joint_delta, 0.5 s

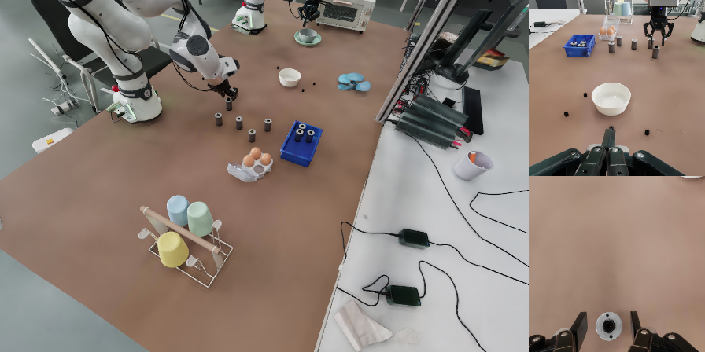R joints -68 29 86 -168 17 178 -94, 299 -298 69, -3 50 -87, 100 5 0, 50. L joints -97 29 95 -149 -94 95 144, 421 308 202, 8 -86 -50, -100 -10 0, 0. Camera 832 -1083 769, -21 54 -82, 89 45 6

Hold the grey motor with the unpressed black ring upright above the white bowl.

R550509443502498527491499 L500500500500500500500501
